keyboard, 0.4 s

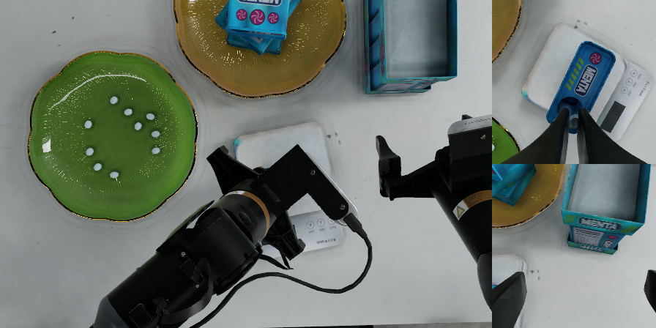R 202 650 36, -15 78 61, 97 1 24, 99. L 15 657 -27, 23 96 18, 64 -1 -77, 6. Camera 805, -2 100 0, 100 2 0

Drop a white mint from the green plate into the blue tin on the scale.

L> x3
